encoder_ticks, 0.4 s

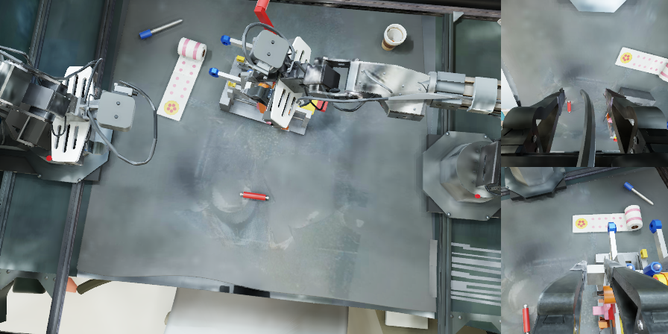R joints -9 1 11 -8 27 11, 83 49 237, 16 75 -64, 97 -22 -2, 17. L joints -15 -41 31 4 86 -16, -31 289 248, 1 -24 -97, 100 1 1, 47. Camera -196 22 919, 19 1 -98, 9 -100 1
1949,2056,2177,1960,2356,2177,17,1881,1578,2401,2097,3032,1866,47

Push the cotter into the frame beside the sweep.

1949,2050,2199,1953,2340,2184,13,1878,1601,2392,2091,3027,1860,48
